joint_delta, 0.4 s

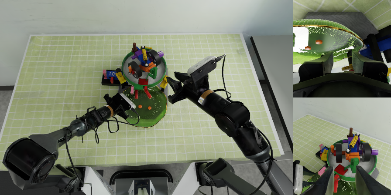R joints 31 59 -66 4 34 -4, 285 -114 376, 75 49 -44, 55 -83 1, 25. L joints -31 93 -37 30 -11 -15, 324 70 86, 58 -46 -67, 71 68 15, 34. Camera -3 1 868, 41 -4 -91, -4 -100 3

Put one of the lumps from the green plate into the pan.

R500500500500500500501 L481527483517479470501
